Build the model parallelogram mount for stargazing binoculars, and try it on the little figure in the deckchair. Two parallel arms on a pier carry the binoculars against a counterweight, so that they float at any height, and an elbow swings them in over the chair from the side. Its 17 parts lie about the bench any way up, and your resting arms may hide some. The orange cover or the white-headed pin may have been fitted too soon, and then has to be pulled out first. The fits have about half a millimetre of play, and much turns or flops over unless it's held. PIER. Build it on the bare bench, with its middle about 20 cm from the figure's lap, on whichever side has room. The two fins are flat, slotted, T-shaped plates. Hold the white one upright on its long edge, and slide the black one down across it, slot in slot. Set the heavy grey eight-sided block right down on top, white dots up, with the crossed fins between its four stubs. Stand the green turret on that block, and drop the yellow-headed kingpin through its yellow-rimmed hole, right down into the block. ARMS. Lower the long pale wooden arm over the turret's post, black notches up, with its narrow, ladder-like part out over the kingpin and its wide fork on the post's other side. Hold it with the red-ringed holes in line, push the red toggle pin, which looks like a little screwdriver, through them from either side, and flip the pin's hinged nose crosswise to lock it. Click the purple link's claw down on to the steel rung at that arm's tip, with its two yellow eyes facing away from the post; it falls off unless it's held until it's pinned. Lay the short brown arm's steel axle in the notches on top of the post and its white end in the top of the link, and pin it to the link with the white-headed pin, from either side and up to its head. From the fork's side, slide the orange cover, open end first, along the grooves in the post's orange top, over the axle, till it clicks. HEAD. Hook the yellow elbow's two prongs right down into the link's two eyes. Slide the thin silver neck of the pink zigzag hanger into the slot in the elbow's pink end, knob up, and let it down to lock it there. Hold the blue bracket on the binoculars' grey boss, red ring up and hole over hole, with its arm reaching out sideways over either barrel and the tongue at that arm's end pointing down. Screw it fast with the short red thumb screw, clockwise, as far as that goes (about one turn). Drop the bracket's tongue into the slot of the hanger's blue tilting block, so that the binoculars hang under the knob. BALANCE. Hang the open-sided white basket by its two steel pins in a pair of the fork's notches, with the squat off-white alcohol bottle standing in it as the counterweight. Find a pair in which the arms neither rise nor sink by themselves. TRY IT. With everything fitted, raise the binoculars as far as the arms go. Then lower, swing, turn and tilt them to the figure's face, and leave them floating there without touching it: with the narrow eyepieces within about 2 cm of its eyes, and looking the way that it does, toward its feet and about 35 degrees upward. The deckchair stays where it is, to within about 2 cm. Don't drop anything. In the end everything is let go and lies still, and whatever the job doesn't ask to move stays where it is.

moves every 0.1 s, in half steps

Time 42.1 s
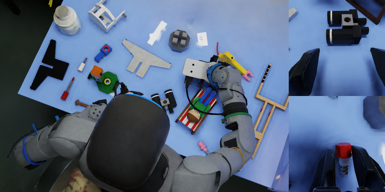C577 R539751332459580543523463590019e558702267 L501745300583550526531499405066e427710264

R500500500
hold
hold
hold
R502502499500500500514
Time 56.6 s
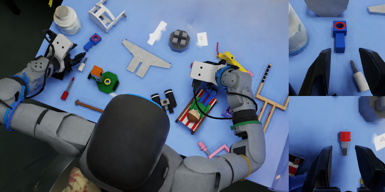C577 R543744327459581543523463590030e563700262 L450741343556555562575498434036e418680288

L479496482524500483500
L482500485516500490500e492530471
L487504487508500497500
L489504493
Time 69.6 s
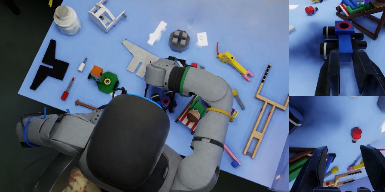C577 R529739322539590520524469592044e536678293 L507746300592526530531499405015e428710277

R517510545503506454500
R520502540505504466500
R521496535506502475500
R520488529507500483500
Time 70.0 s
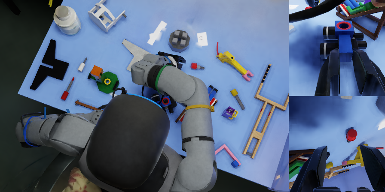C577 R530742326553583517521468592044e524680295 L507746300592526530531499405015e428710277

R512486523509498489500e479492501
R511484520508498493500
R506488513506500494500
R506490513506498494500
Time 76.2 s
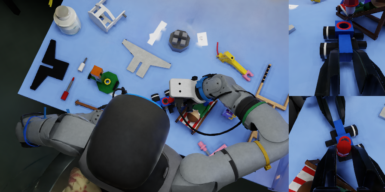C577 R519734301436576497498503600018e568675268 L507746300592526530531499405016e428710277

R472484503504494518490e499522498
R472484505505494513490
R476484504503496509490
R478484503503498509490
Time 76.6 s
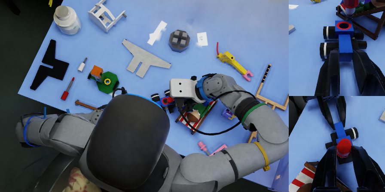C577 R518735301434575496497503600018e568677268 L507746300592526530531499405016e428710277

R478484503504498511490
R476484504504498511490
R476484504504498511490
R478484503505498509490
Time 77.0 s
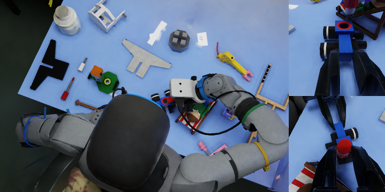C577 R518735301433575496497503600018e568677268 L507746300592526530531499405016e428710277

R478484503505498509490
R484486501503498508490
R494486500502498506490
R502488499501498504490
R509490497500500500490
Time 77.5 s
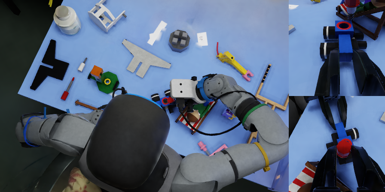C577 R519734301433574495496503600018e569677268 L507746300592526530531499405016e428710277

R506490500
R499490503
R491488505
R491486505504500505490
R491486505504500505490
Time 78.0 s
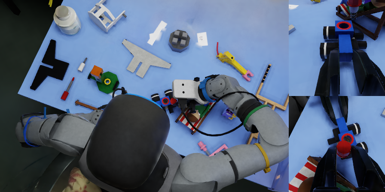C577 R521735300435575495497504600018e569677267 L507746300592526530531499405016e428710277

R489486506504500505490
R491488505
R495492504
R496496501
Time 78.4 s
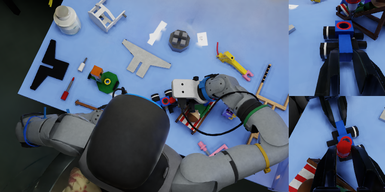C577 R520733301434575496496502600018e569676267 L507746300592526530531499405016e428710277

hold
hold
hold
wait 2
R500490500
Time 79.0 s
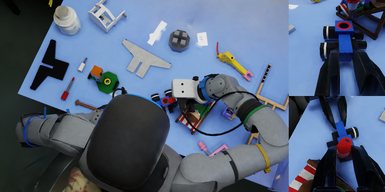C577 R519733301433574496497503600018e569676267 L507746300592526530531499405016e428710277

R498480501499500503490
R494482502499500509490
R489490504500498517490
R484498508501500523490
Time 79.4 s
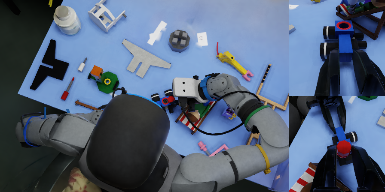C577 R518731301429570496497503600018e569677266 L507746300592526530531499405016e428710277

R480500511501500527490
R482500510502500525490
R487498511503500520490
R494498506502500512490
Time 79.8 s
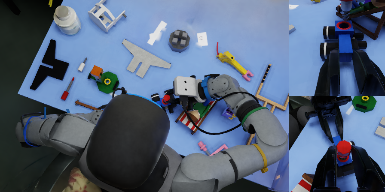C577 R515732302420560496497502600018e568682267 L507746300592526530531499405016e428710277

R497498503
hold
hold
hold
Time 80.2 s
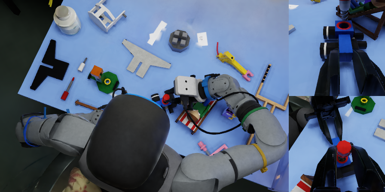C577 R515732302419558497497502600018e568682267 L507746300592526530531499405016e428710277

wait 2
R500504500
R500508500
R502510499
R504510499
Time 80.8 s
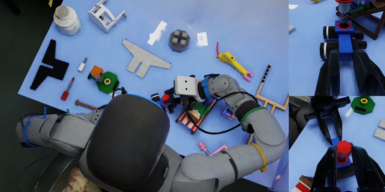C577 R515732303418558497497502600018e568683267 L507746300592526530531499405016e428710277

R504508499
R501506497
R501504497
R501504497
R501504497
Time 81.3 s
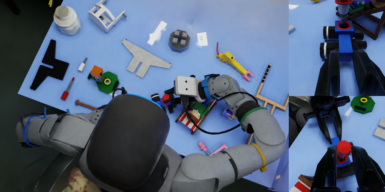C577 R515733303418558497497502600018e568683267 L507746300592526530531499405016e428710277

R501504497
hold
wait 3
R500502500
R500504500502502499490
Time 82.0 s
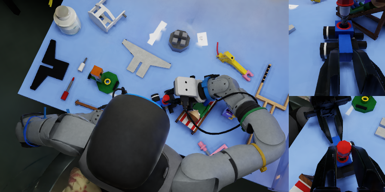C577 R515733302419558496497502600018e568683267 L507746300592526530531499405016e428710277

R500508500
R499506498
R500506500
R500506500
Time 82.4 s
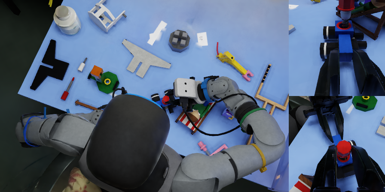C577 R515734302419559497497502600018e568684267 L507746300592526530531499405016e428710277

R500508500
R501508502
R501508502
R500506500
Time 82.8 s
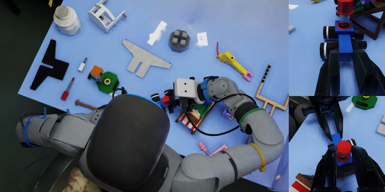C577 R515736302419559497498502600018e567685267 L507746300592526530531499405016e428710277

R499506498
R498506501
R498508501
R501508502
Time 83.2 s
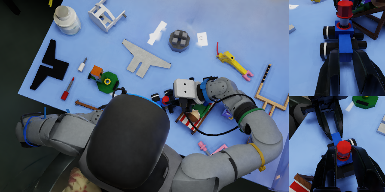C577 R515737302419559497498501600018e567686267 L507746300592526530531499405016e428710277

R500508500
R499506498
R499506498
R500508500
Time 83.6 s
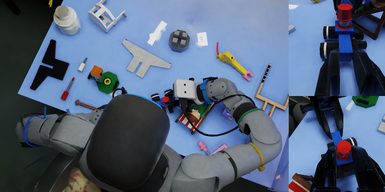C577 R515738302419559497498501600018e567686267 L507746300592526530531499405016e428710277

R500508500
R499508498
R500500500
hold
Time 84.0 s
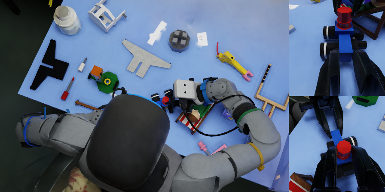C577 R515739302419559497498501600018e567687267 L507746300592526530531499405016e428710277

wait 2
R500500500500500500514 L500500500500500500514
R500500500500500500509 L500500500500500500509
R500500500500500500507 L500496500500498500506
L503486503502498495500
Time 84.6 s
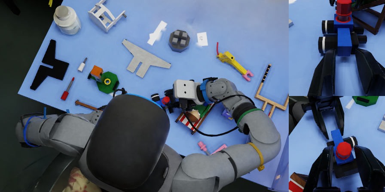C577 R515739302419559497498501600027e567687267 L506748299591529530531499405024e428710277

L503486503
L501492504
L501494502
L501496502
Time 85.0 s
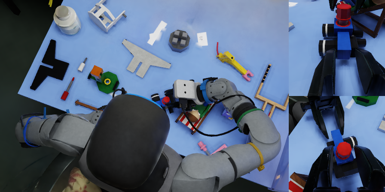C577 R515739302419559497498501600027e567687267 L506747299591528530531499405024e428710277

hold
hold
hold
R509494501 L490496497
R517488500 L481494494
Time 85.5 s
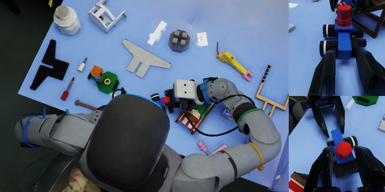C577 R516738302419559497497501600027e567687267 L505746299591528530531500405024e427709277

R526480502 L471490491
R529476505 L469490490
R527474505506498500500 L460482495499496498500
R525476506509494497500 L451478500499494498500
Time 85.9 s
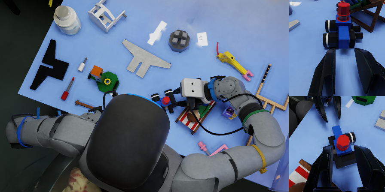C577 R520735302419559497496500600027e568684266 L499744297591528531532500405024e423704276

R511482507518484492500 L439464519499484498500
R498488507525474487500 L430454537497474499500
R483494506535462484500 L436452543497472499500
R473496507540454482500 L445456542497474499500
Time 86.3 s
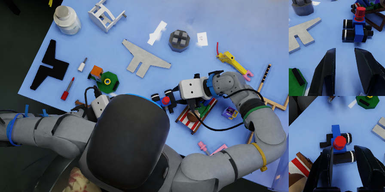C577 R520733303425565493479486597027e567682268 L487738302586530541543500410024e417694277

R468498507546448480500 L463468534499480498500
R468498507548446479500 L470478525499484498500
R470498504547444482500e486506522 L486488515499490498500
R471498502545444483500e486508522 L492496507
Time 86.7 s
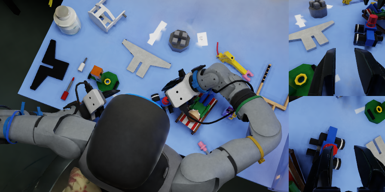C577 R514732304435575489448466578027e565681273 L483734305583529547550499413024e416689278

R475496500545442483500 L497502503
R480498498544442481500 L496504501
R482498496543440483500 L496504501
R481500494539438485500 L496504501
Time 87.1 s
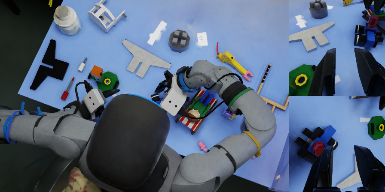C577 R510732304447584488422457545027e562681277 L483734306583529548550499413024e416689278

R487500492537436483500 L496504501
R490502491537436483500 L496504501
R497502492534438482500 L496502501
R499502492531436481500
